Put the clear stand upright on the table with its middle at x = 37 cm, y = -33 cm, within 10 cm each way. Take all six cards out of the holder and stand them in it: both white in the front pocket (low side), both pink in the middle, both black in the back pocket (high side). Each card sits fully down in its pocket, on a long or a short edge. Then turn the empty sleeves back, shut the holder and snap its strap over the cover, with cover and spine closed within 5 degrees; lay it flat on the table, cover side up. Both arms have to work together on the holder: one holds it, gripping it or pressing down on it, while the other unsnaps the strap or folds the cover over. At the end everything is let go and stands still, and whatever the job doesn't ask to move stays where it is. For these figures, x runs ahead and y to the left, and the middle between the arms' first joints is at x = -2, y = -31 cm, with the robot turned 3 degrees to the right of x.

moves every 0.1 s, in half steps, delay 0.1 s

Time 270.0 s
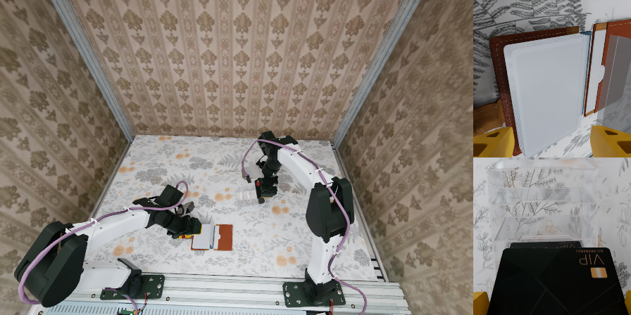C550 R529682367483598503491495599084 L465702324556583497583444496048

R521514485486502491500 L502498504
R515510485488500493500 L502498504
R509504488492500494500
R506500490
R506500492
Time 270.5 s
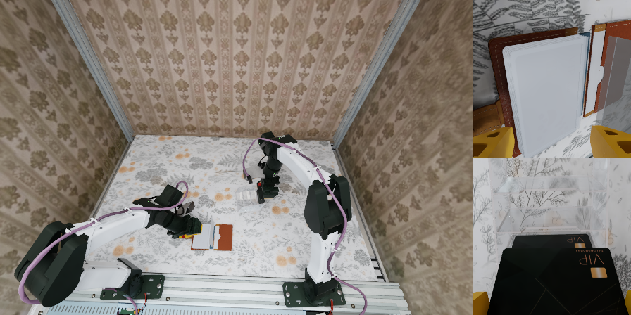C550 R532683367486599498492500600084 L465702325556583497583444496048

R504500492
R504500492
R504500492
R504500492
R504500492
R504500492
R504500494
R502500496
hold
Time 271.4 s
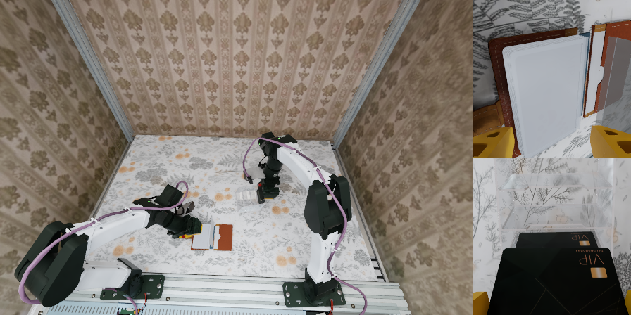C550 R532683366487599497492502600084 L465702325556583497583444496048

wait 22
R496512500 L500506500
R492524500 L498512500
R490536498 L498518502
R488546499 L498524500
R486550499 L498522496
